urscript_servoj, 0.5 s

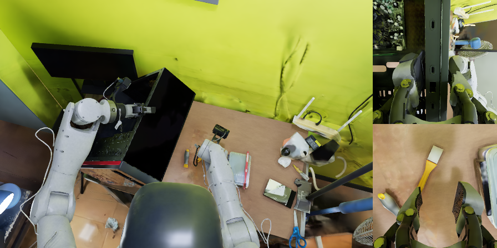R joints -50 -95 70 -57 -78 42 63, 537 -126 68, 34 -8 -93, -38 -92 -6, 47. L joints 38 -60 -69 -80 2 17 -71, 566 141 390, 39 -74 -54, -14 -63 76, 28. Camera 70 -29 1368, 42 3 -91, 9 -100 1
servoj([-0.8774, -1.6502, 1.2242, -0.9930, -1.3634, 0.7382, 1.0987]) # right
rq_move(155) # right
servoj([0.6575, -1.0473, -1.2078, -1.3949, 0.0265, 0.2920, -1.2440]) # left
rq_move(195) # left

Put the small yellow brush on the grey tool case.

servoj([-0.8372, -1.7263, 1.2794, -0.8578, -1.3662, 0.7302, 1.0002]) # right
rq_move(153) # right
servoj([0.6518, -1.0472, -1.2204, -1.4036, 0.0194, 0.2893, -1.2399]) # left
rq_move(255) # left
